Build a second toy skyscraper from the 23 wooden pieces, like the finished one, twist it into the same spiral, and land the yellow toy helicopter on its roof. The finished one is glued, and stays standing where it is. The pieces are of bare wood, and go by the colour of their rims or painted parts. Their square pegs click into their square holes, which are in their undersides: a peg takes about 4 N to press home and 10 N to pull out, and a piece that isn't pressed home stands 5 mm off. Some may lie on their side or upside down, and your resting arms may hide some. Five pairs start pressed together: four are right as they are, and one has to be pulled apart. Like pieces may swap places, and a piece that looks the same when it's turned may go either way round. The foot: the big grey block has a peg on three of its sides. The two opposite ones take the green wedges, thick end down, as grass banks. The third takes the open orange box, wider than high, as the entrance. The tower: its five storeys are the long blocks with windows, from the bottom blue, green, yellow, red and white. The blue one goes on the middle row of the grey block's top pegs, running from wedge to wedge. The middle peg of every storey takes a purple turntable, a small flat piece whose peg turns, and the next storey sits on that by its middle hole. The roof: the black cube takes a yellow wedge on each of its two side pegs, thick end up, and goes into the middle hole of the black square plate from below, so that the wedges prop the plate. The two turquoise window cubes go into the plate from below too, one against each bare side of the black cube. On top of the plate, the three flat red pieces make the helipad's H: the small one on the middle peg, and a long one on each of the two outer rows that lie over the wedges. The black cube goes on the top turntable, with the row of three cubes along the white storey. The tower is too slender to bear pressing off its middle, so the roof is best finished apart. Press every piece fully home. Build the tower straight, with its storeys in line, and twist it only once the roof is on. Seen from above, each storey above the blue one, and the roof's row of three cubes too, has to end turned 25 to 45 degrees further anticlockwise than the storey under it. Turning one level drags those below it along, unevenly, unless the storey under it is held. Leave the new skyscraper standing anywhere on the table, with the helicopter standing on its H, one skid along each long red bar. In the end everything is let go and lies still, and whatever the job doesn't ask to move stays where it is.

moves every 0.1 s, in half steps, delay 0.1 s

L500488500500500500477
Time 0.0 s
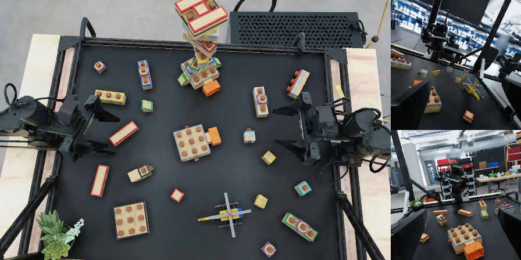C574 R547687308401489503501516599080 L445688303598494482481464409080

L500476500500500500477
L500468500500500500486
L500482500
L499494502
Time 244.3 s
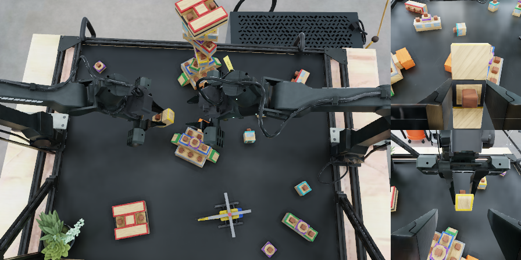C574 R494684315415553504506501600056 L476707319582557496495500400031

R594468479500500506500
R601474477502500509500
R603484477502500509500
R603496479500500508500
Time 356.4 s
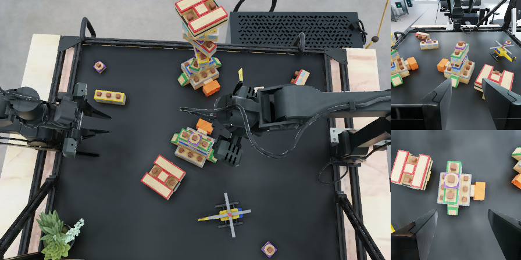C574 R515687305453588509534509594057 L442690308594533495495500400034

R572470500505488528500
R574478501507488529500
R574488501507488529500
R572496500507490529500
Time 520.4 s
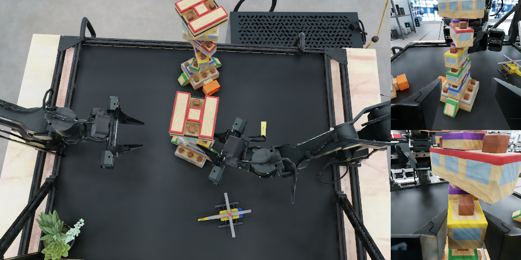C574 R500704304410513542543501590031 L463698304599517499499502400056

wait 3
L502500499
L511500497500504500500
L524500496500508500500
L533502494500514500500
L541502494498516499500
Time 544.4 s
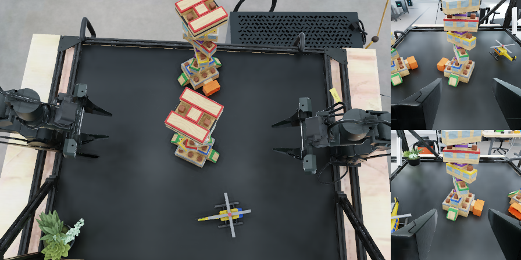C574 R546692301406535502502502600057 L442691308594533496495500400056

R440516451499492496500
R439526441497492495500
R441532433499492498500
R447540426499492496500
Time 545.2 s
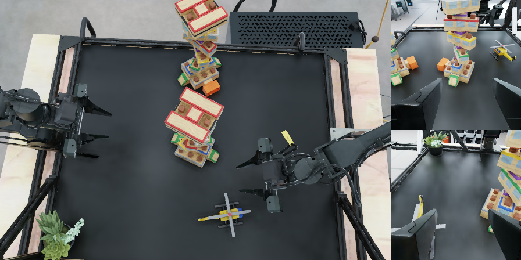C574 R525707274409541490490502599057 L442691308594533496495500400056

R489556425501494498500
R497554431501494498500
R503548441501494498500
R506540454
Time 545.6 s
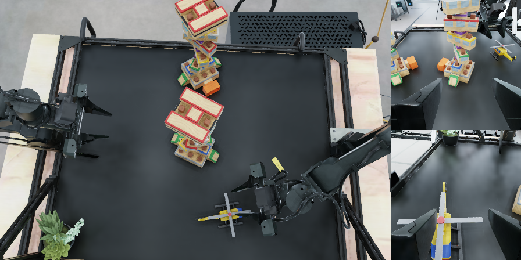C574 R524718260411542486485501599057 L442691308594533496495500400056

R505528466500496500500
R505520483
R502506494
hold
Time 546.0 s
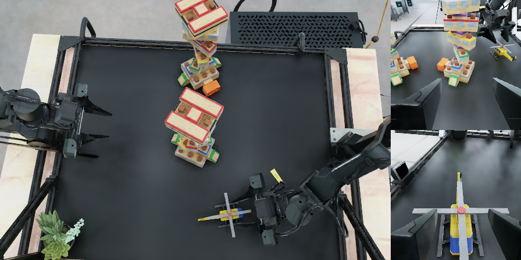C574 R525723255411542484483501598057 L442691308594533496495500400056

hold
hold
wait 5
R498510499
R499516498
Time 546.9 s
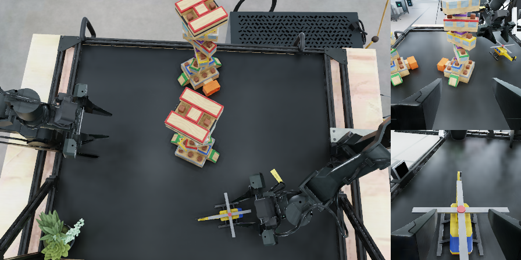C574 R525724255411543484483501598057 L442691308594533496495500400056

R499512498
R500512500
R500514500
R500516500
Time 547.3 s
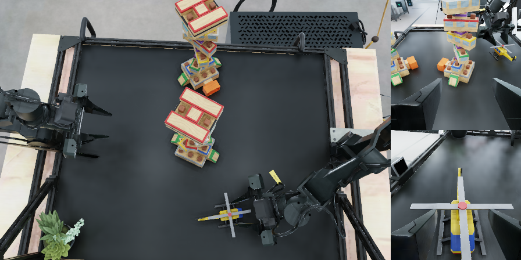C574 R524726254411542484483501598057 L442691308594533496495500400056

R500514500
R500514500
R500514500
R500510500
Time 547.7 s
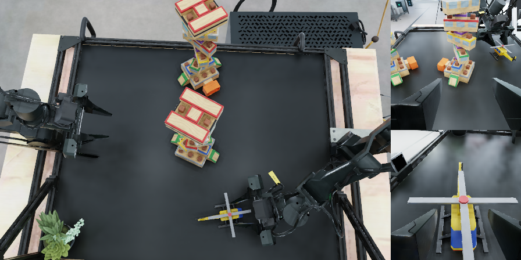C574 R524729254411542484483501598057 L442691308594533496495500400056

R500510500
R500512500
R501512498
R500510500
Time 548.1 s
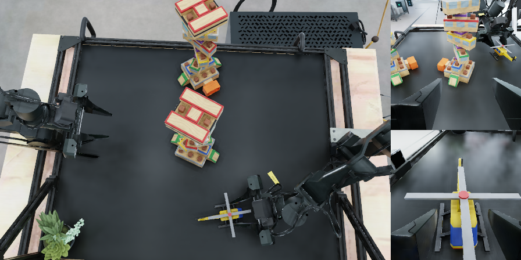C574 R524731254411542484483501598057 L442691308594533496495500400056

R500510500
R500512500
R500512500
R502512501
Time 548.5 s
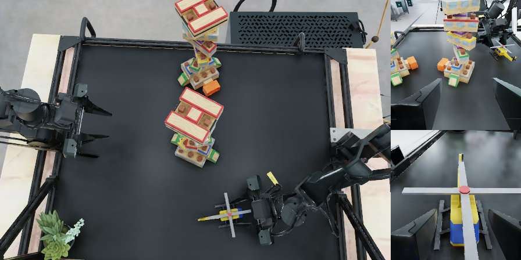C574 R524733254411542484483501599057 L442691308594533496495500400056

R500506500
R500504500
hold
hold
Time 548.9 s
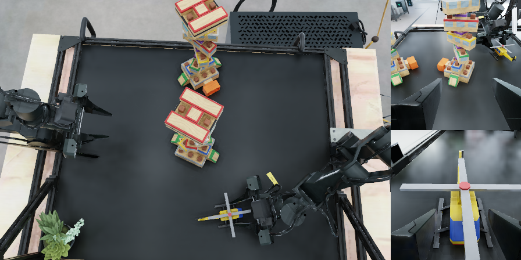C574 R524734254411543484483501598057 L442691308594533496495500400056

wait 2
R500500500499500502460
R500500500499500502460
R500500500500500500460
R500502500500500500473
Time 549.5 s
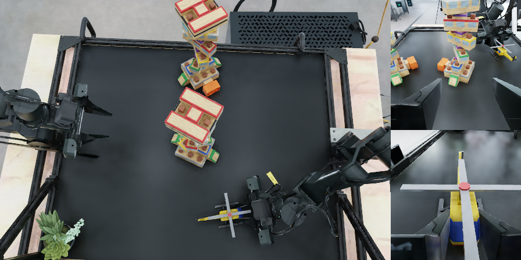C574 R524733254411542484483501598028 L442691308594533496495500400056

R502502501500500500473
R502502501502500501473
hold
hold
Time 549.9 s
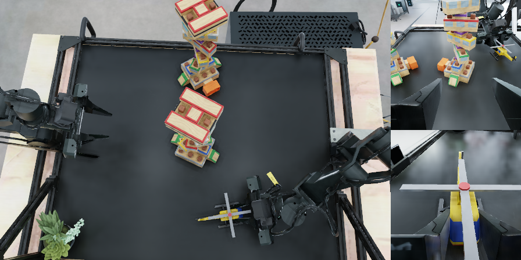C574 R524733254410541484483501599028 L442691308594533496495500400056

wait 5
R508490502
R514480504
R515474504
R514472502
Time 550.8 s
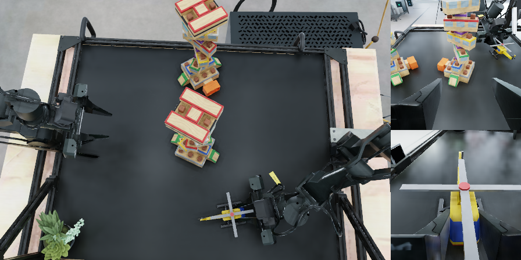C574 R526732255411542484482500598028 L442691308594533496495500400056

R515472504
R514472504
R515472504
R516472502
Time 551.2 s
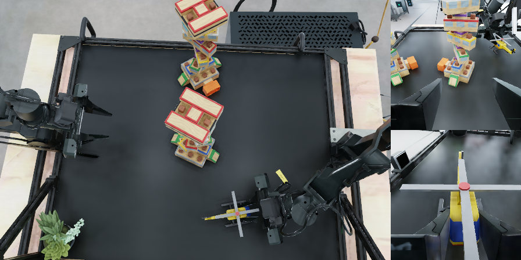C574 R529727255411542484482500598028 L442691308594533496495500400056

R515472504
R515472504
R516472502
R515474504
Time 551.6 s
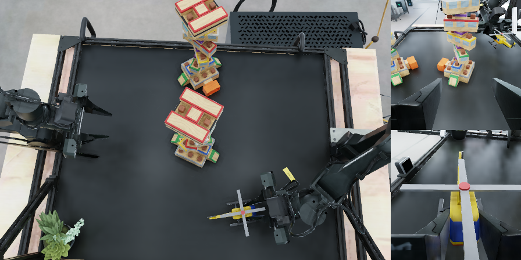C574 R532722256411542484482500598028 L442691308594533496495500400056

R508482502
R502492501
R500496500
R498496501
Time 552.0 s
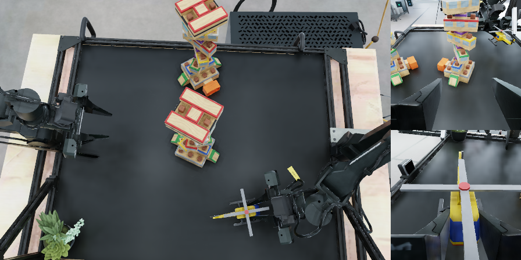C574 R534719256411542484482500598028 L442691308594533496495500400056

hold
R498496501
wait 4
R498496499501500498490
R493488496501502498490
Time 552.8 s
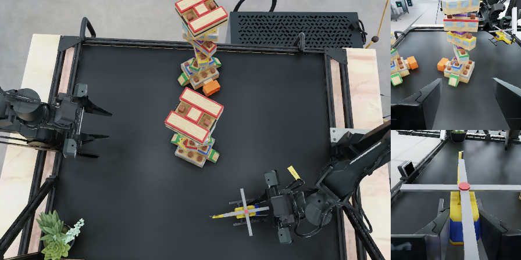C574 R534719256410542484483500598028 L442691308594533496495500400056

R483478494501504498490
R474466495500506500490
R468452496500508500490
R466442497502510501490
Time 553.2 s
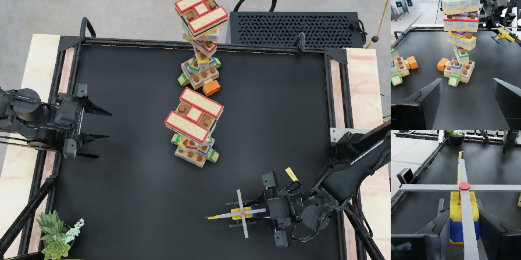C574 R530714255410542487486500599028 L442691308594533496495500400056

R463428501502510501490
R463418507502512501490
R465410514502512501490
R470404519502512499490
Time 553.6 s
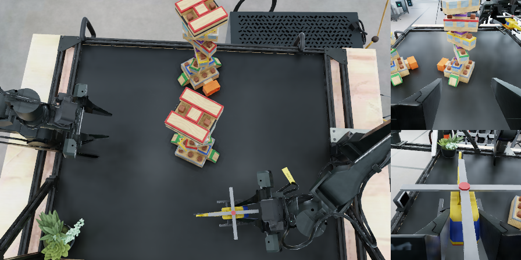C574 R522699255410542494493498600028 L442691308594533496495500400056

R479396526502512499490
R485396533502514499490
R494398540502514501490
R501400544502512501490
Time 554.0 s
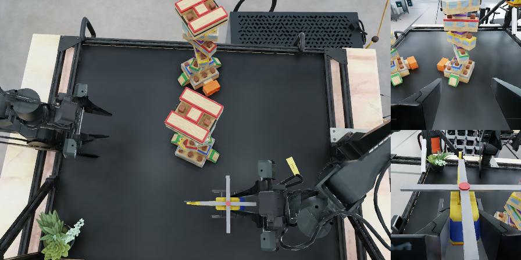C574 R518678260410543503502497600028 L442691308594533496495500400056

R509404546502512501490
R515412547502512499490
R518424544502510499490
R519436540502508501490
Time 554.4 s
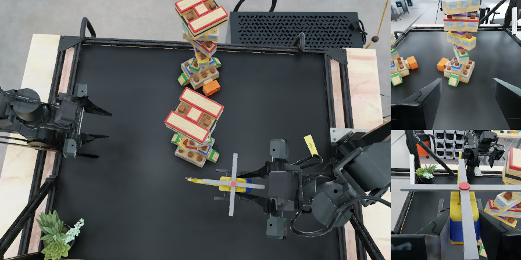C574 R520659269410542511510495599028 L442691308594533496495500400056

R518450534500506500490
R516464525500506500490
R511478515
R502494507
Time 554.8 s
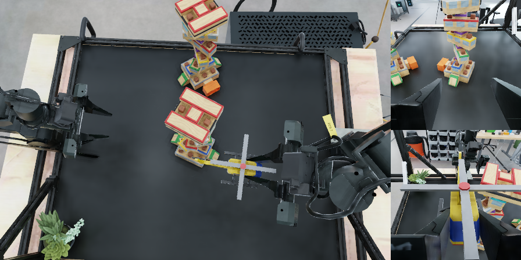C574 R523650275411542515514495599028 L442691308594533496495500400056

hold
hold
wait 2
R489496510501504498490
R460482535498516499490
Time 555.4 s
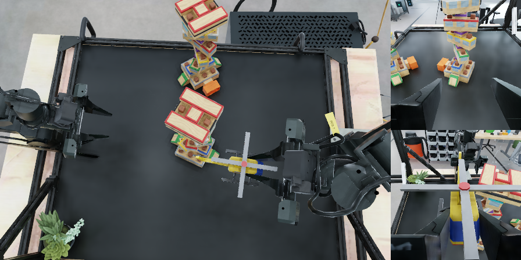C574 R523649276411542516515496599028 L442691308594533496495500400056

R426466570496532501490
R403462601495540503490
R403466617495542503490
R421476614495538503490
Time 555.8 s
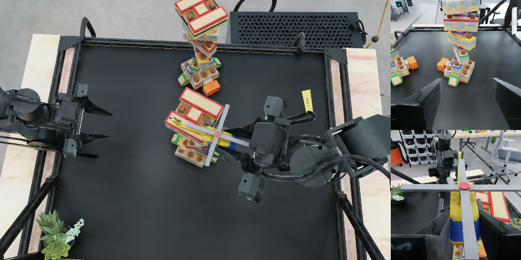C574 R508643291416542534536498593028 L442691308594533496495500400056

R451486576495524503490
R481496534498510501490
R496498507
hold
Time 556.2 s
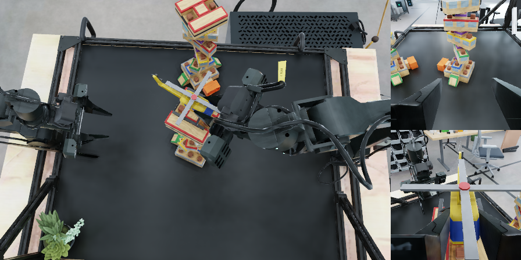C574 R499641304421542545549501587028 L442691308594533496495500400056

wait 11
R500506500
R498516499
R498518499
R499514502
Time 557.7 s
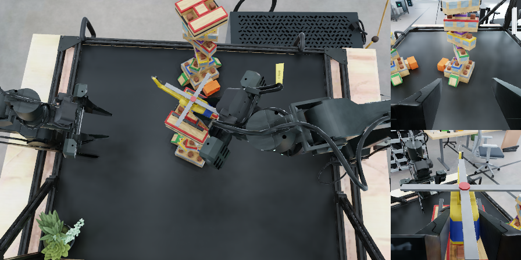C574 R499643304421542545549501587028 L442691308594533496495500400056

R502512501
R501510498
R501510498
R500508500502500501490
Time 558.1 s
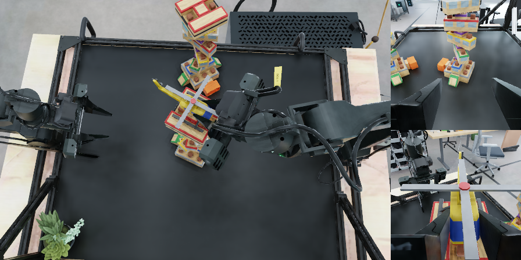C574 R499645304421542545549501587028 L442691308594533496495500400056

R500510500
R500512500
R499508502
R500508500
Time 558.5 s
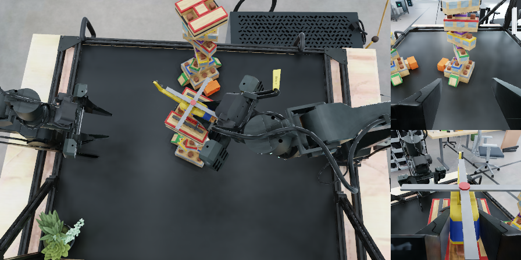C574 R499647304421542545549500587028 L442691308594533496495500400056

R502506499
R500510500
R500504500
R500502500
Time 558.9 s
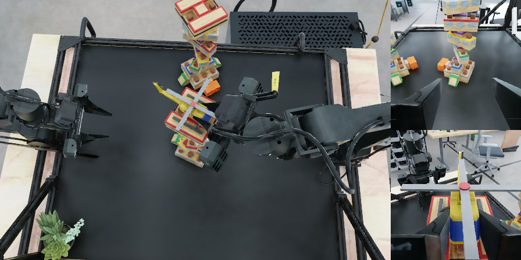C574 R498649304421542545549500587028 L442691308594533496495500400056

R502502501
R500504500
R500504500
R500504500
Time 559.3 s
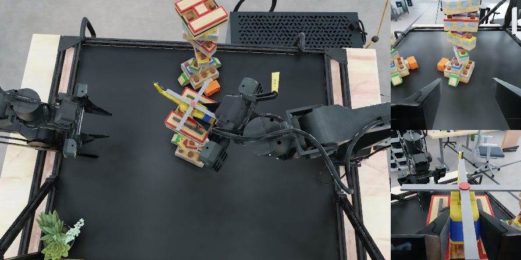C574 R499650304421541545549501587028 L442691308594533496495500400056

hold
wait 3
R500502500500498500528
R500502500500498500528
R500502500500500500524
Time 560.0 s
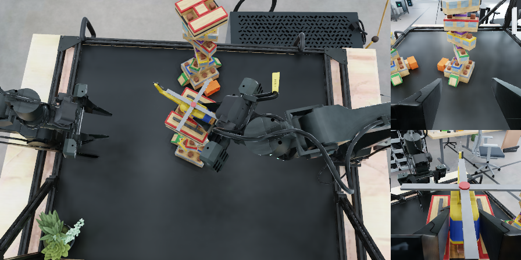C574 R499650304421541544549500587040 L442691308594533496495500400056

R500498500500500500506
hold
hold
hold
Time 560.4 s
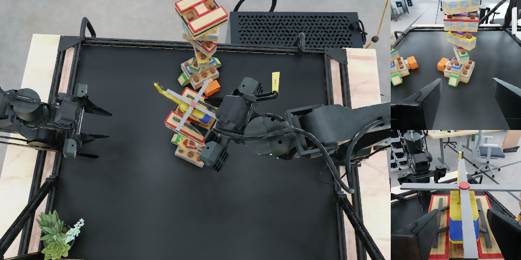C574 R499650304421541544549500587055 L442691308594533496495500400056

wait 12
R507490498
R512480493
R515474489
R514472493
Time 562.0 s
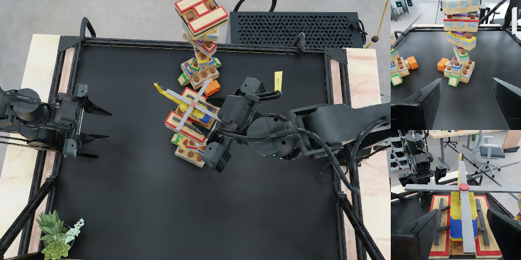C574 R500648303421542544548500587055 L442691308594533496495500400056

R514472493
R515474491
R515476491
R515476491
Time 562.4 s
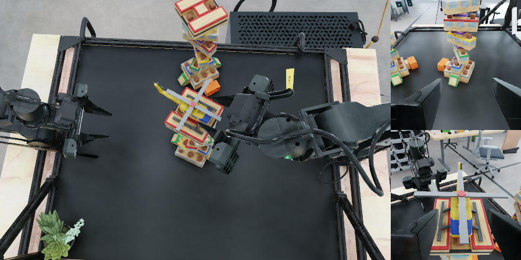C574 R503642302420541544548500587055 L442691308594533496495500400056

R515474491
R517474492
R515476491
R514474493
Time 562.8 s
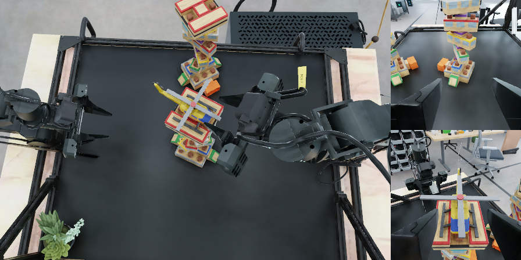C574 R506637300420541544548500587055 L442690308594533496495500400056

R507486496
R502496499
hold
hold
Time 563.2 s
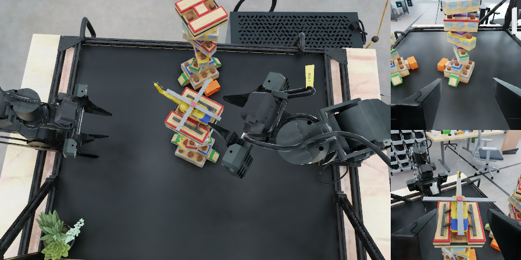C574 R507635299420541544548500587055 L442690308594533496495500400056

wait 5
R502500501
R509500504
R516504508498496499500
R526510513498494499500
R535512517498492499500
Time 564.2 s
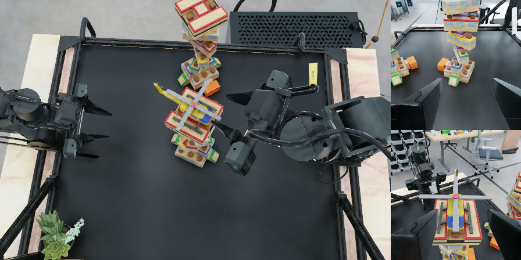C574 R509635301420542543548501588055 L442691308594533496495500400056

R543516517499490498500
R551524519499488498500
R558530517498488499500
R560538516498486499500
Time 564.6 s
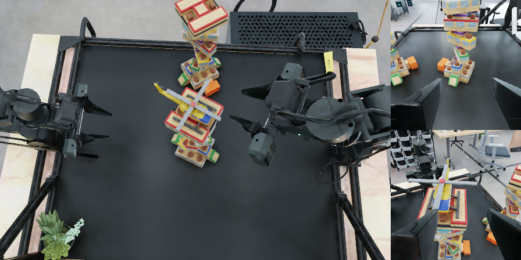C574 R519639304418543537542502591055 L442691308594533496495500400056

R562546514500486500500
R565556513499486502500
R564562508499484502500
R563568506499484502500
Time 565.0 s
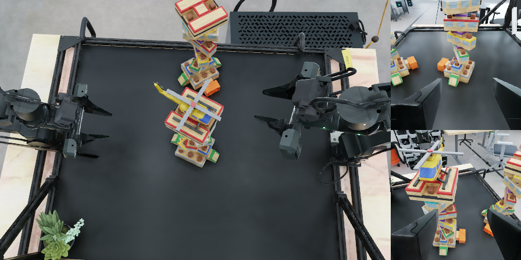C574 R532649308414543529533503594055 L442691308594533496495500400056

R558576501501484502500
R554580498503482505500
R549582494503484505500
R543584493503484505500
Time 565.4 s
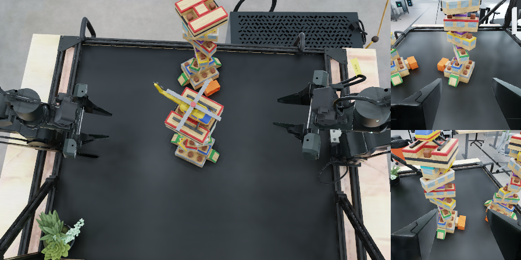C574 R543664308411541519522504597055 L442691308594533496495500400056

R536584491503486503500
R527582491503486505500
R522574487503486505500
R517566490503490505500
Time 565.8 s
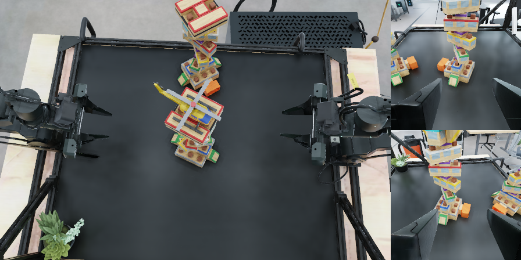C574 R550680307408537511513503599055 L442691308594533496495500400056

R513558489503490503500
R510546494503492503500
R505534495501494502500
R501520496
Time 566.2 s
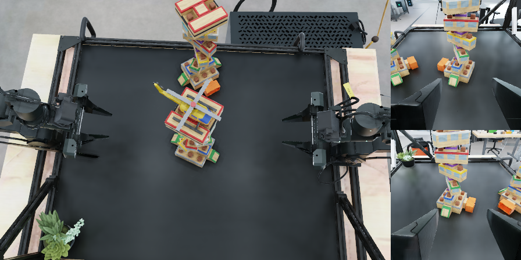C574 R553690305406534506506501600055 L442691308594533496495500400056

R501508498
hold
hold
hold
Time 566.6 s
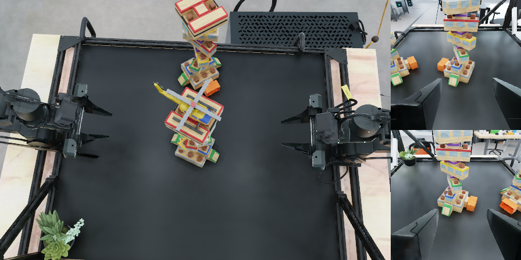C574 R553691305406533505506501600055 L442691308594533496495500400056

hold
hold
hold
hold
